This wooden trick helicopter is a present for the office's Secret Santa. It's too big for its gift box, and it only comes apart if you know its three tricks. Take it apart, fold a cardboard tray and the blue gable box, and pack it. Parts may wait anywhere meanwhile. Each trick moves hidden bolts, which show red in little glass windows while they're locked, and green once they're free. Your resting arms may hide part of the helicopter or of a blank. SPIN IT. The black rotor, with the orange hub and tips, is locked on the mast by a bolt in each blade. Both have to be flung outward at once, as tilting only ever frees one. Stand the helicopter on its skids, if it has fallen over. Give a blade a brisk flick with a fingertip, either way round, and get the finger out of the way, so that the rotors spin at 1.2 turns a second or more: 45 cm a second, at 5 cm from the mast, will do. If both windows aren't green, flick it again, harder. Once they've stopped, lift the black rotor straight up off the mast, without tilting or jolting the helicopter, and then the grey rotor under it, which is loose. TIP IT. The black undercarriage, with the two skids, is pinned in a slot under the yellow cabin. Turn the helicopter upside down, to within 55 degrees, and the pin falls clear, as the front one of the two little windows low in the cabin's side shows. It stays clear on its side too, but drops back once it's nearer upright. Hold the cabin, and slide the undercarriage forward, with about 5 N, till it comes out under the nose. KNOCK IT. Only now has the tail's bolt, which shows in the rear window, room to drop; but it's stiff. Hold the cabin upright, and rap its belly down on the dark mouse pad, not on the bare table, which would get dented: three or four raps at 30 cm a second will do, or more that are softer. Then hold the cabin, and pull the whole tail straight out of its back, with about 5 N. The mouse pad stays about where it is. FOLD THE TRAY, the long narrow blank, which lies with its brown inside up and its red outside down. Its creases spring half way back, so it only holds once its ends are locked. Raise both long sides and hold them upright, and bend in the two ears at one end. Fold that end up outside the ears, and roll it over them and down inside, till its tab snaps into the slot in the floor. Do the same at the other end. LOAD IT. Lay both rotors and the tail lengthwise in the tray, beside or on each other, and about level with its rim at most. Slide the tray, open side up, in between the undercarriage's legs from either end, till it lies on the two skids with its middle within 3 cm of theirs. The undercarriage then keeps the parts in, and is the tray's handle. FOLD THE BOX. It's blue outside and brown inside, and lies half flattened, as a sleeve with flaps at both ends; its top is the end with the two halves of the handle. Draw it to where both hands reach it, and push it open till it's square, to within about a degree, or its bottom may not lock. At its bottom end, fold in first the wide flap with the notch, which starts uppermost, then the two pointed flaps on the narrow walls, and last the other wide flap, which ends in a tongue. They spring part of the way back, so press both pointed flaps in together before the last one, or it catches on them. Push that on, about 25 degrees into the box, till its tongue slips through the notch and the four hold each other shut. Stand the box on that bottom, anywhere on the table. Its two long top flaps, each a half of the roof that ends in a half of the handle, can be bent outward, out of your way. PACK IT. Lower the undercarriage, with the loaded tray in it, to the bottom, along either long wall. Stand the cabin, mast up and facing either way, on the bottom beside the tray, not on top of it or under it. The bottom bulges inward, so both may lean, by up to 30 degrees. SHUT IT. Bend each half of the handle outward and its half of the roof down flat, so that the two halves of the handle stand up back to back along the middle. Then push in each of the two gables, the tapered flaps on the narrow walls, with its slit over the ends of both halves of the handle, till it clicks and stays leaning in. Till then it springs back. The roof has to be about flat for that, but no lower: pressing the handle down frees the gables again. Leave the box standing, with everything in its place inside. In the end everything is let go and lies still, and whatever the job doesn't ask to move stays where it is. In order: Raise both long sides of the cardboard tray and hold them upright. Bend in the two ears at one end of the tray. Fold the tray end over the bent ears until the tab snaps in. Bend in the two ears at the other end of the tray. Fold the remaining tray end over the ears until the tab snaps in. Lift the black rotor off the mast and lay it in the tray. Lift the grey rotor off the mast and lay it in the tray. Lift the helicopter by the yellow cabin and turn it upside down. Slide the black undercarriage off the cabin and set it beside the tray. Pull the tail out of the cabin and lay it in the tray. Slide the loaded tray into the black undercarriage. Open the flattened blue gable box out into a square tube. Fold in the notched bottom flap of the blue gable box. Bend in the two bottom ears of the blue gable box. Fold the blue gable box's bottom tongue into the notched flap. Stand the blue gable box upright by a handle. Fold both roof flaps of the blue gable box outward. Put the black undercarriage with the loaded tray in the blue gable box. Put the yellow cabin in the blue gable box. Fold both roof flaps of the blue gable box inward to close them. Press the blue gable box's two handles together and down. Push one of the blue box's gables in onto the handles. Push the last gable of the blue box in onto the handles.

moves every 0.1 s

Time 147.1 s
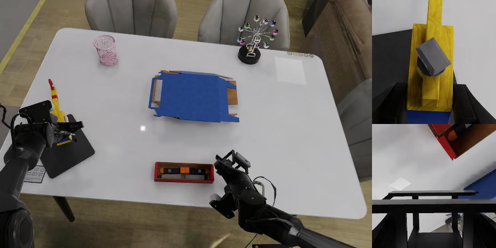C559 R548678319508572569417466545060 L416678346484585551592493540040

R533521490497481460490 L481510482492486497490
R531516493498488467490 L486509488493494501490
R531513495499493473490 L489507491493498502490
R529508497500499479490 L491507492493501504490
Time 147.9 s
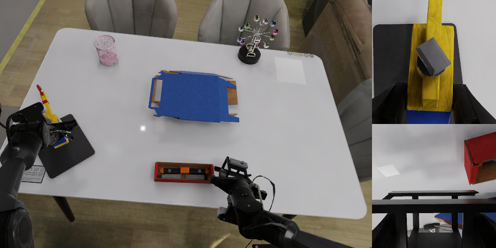C559 R549682316508572569404487525060 L414679344483586548587490549040

R530503499501506486490 L492508492493502504490
R530503500501506486490 L492508493494502504490
R530503500501507486490 L493507494495502503490
R530503499502507487490 L496505496496501502490
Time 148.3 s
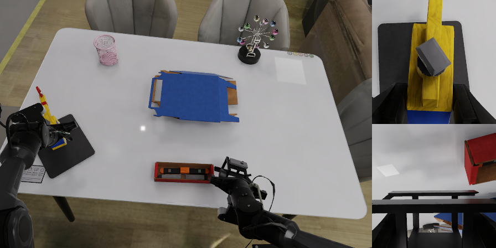C559 R549683316508572569404488524060 L412679343482587545587493549040

R529503499502507487490 L497504497497501502490
R530503499502507487490 L498504497497501501490
R530503500501507487490 L498504497497501501490
R530503500501507486490 L498504497497501501490
R530503500501507486490 L498504498
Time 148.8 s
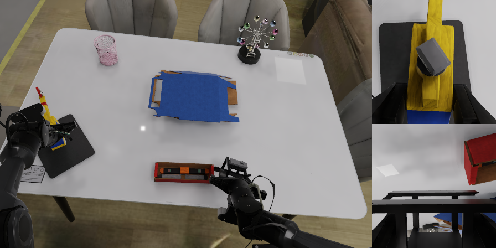C559 R549683316508572569404488524060 L412680343481587545587494548040

R530503500501507487490 L498504498
R530503500502507487490 L498504498
R530503500502507487490 L499503497
R530503499502507487490 L499503497
R530503500501507487490 L499503497
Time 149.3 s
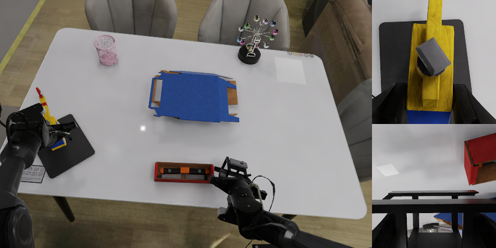C559 R549683316508572569404488524060 L412680343481588544587494549040

R530503500501507487490 L499502498
R530503500501507487490 L499502498
R529503499501507487490 L499502498
R529503499501507487490 L499502498
R530503500501507487490 L499502498
R530503500501507487490 L499502499
R530503500501507487490 L499502499
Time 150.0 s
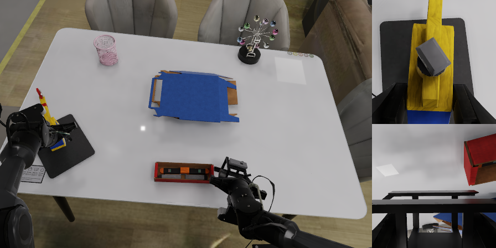C559 R549683316508572569404488524060 L412680342481588543587495548040

R530503499501507487490
R530502499502507487490
R530503499502507487490
R537508500501509484490
R544513500501511481490
R550516500501512478490
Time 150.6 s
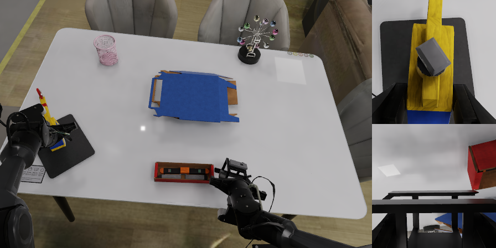C559 R550685316510573568403491524060 L412680342481588543588495548040

R554516500502513477490
R550514500503512479490
R545512500503511481490
R540510501504510483490
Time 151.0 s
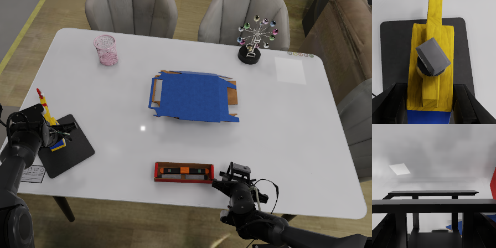C559 R555691315518573566404498528060 L412680342481588543588495548040

R538508501504509484490
R536504501504508485490
R535499501504507485490
R535497501504507486490
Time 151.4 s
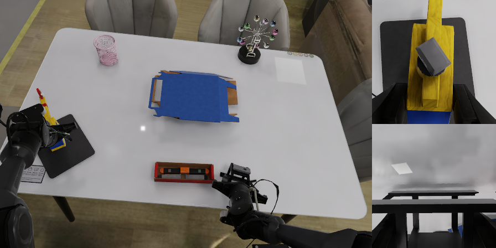C559 R555693316519573566404499529060 L412680342481588543588495548040

R535497500504508486490
R535497500504508486490
R535497500504508486490
R535497500504508486490
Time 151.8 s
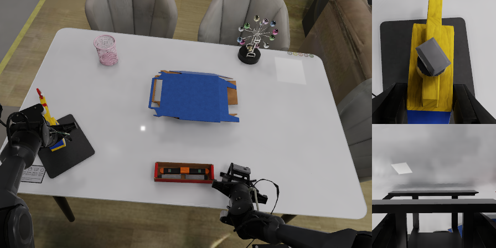C559 R555693316519573566404499529060 L412680342481588543588495548040

R535497500504508486490
R535497500504508486490
R535497500504508486490
R535497500504508486490
R535497500504508486490
R535497500504508486490
R535497500503508486490
R535497500503508486490
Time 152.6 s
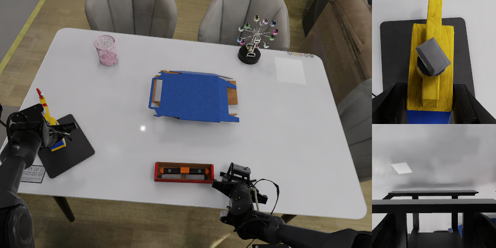C559 R555693316519572566404499529060 L412680342481588543588495548040

R535497500504508485490
R534497500504508486490
R534497500504508486490
R534497500504508486490
R534497499504508486490
R534497499504508486490
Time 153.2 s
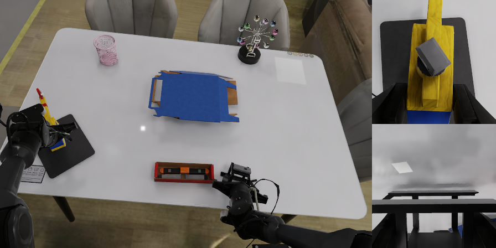C559 R556693316520572566404500529060 L412680342481588543588495548040

R533497500503508487490
R531496500503507487490
R531496499503507487490
R531496499503507487490
R531496500503507488509
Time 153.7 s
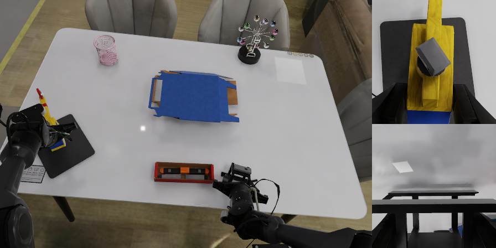C559 R556694316520572566404501529060 L412680342481588543588495548040

R531496500503508488500
R531496499503508488500
R531496499503507488500
R531496499503507488500
R530496499503507488500
R530496499503508488500
R529499496503508488500
R528501492503507488500
R527504489503508488500
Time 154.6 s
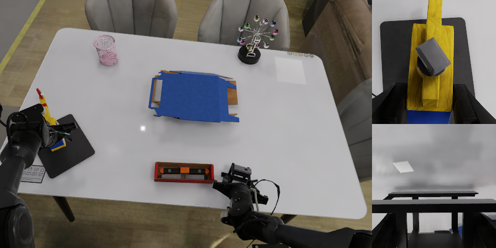C559 R556694315521572566404501529060 L412680342481588543588495548040

R527506487503507488500
R526507487504507488500
R527507488504507488500
R526505490505507488500
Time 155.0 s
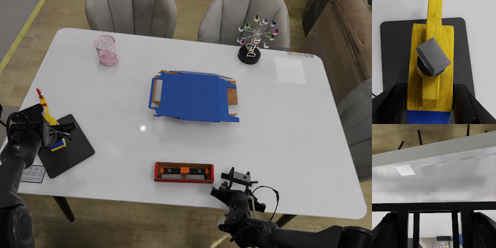C559 R555699310521573565405501531060 L412680342481588543588495548040

R526504492505506487500
R526499496505506487500
R527495500506505487500
R528493502506504487500
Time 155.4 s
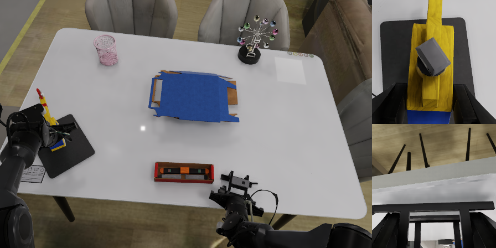C559 R555701308522574564405501532060 L412680342481588543588495548040

R528492503506504487500
R528492503506504487500
R528492503506505487500
R528492503506505487500
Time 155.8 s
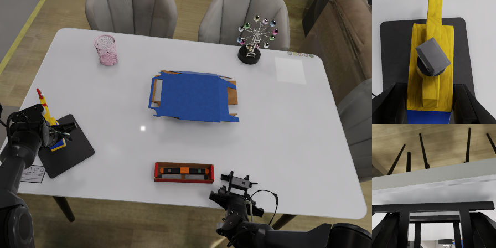C559 R555701308522574564405501532060 L412680342481588543588495548040

R528492503506504487500
R528491503506504487500
R528491503506504487500
R528491503506505487500
R528491503506504487500
R528491503506504487500
R528491503506505487500
R528491503506505487500
R528491503506504487500
R528491503506504487500
R528491503506505487500
R528491503506505487500
R528491503506504487500
R528491503506504487500
R528491503506505487500
R528491503506505487500
R528491503506504487500
R528491503506504487500
R528491503506505487525 L500532501
R528491503506505487525 L499564502
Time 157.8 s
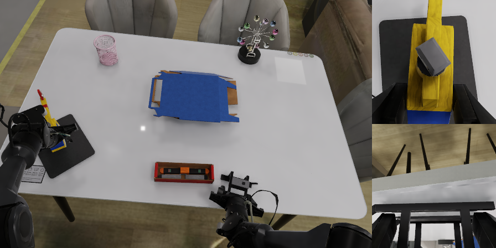C559 R555701308522574564405501532077 L411685342481588543588496548040

R528491504506504487514 L500557502
R528491504506505487500 L501531502
R500500500500500500500 L500500500500500500490
L500500500
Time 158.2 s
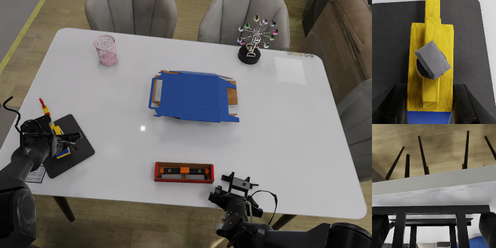C559 R554702308520575563405500530084 L411694342480589542588497548040

R505498502
R509497502502503497500
R510497502503503497500 L500476499
R510497502503504496500 L501450499
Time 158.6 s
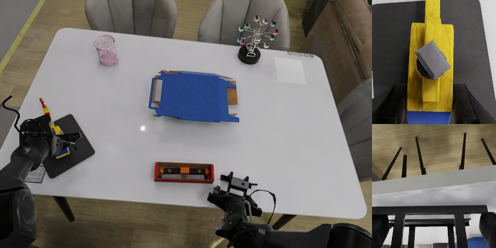C559 R553702308519575563404500528085 L411692341480589541588498547040

R511497502503504497500 L501485500
R511497502503504497500 L501530502
R511498502502504497500 L501542501
R511498502503504497500 L501529500
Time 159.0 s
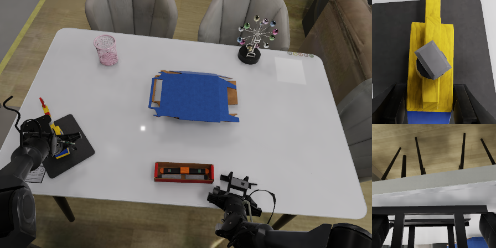C559 R553702308518575563404500528085 L411694342480589541588498547040

R511497502503504497500 L501478500
R511497502503504496500 L502447499
R512498502503504496500 L502452499
R511498502502504496500 L502466500
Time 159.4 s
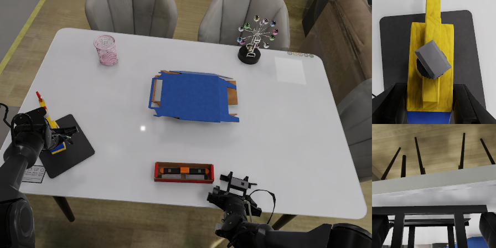C559 R552702308518575563404500528085 L411685342480589541588499547040

R511498502502504497500 L502518500
R511498502503504496500 L501557500
R512498501503504496500 L501551501
R512498502503505497500 L501529502
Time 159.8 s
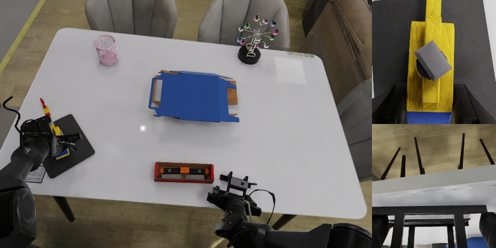C559 R552702308518575563404500528085 L411694341480589540588498547040

R512498502503505497500 L500500500500500500490
R512498501503505496500 L500500500
R512498501503504496500
R512498502503504496500
R512493499502505496500 L500488500
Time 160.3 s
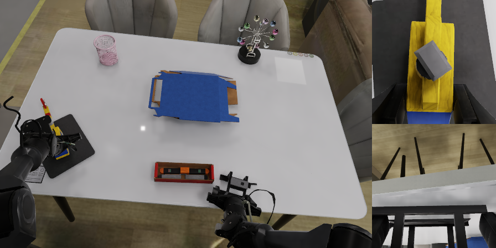C559 R552702308518576563404499528085 L411694341480589540588499547040

R511487495502505497500 L501475499
R509478488503504496500 L501464499
R512470483504505494500 L501456500
R524458487505506492500 L501467500
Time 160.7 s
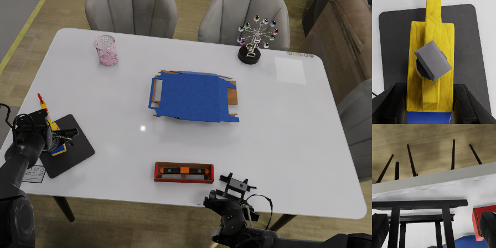C559 R547697303511578562404493526085 L411685341480590539589500546040

R535451492505507490500 L501480499
R543448497505507488500 L501521500
R546449499504506487500 L501554502
R543459499503506487500 L501548502
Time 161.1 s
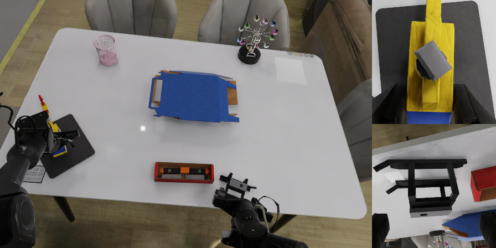C559 R551683301511576564404491526085 L411689341480590539589499546040

R539470499501506488500 L501528501
R533484500501507488500 L501477501
R528493500501507488500 L501447500
R524497501501506489500 L501451499
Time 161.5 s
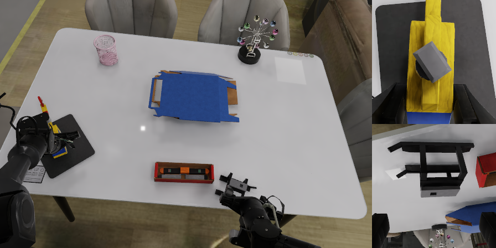C559 R555676301512575565404492526085 L411691341480590538588500547040

R523498501501506489500 L502465500
R522498501501506489500 L502486499
R522498501501506489500 L502495499
R523499501501506489500 L501495500
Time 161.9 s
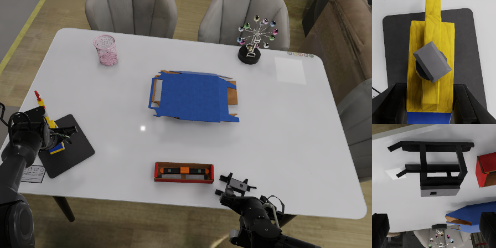C559 R555676301512575565404492526085 L411683341480590539589500546040

R523499500501506489500 L501495501
R523499500501506489500 L501495501
R523499500500506489500 L501494501
R523499501500506489500 L501494501
R522499501501506489500 L501495501
R522498501501506490500 L501495501
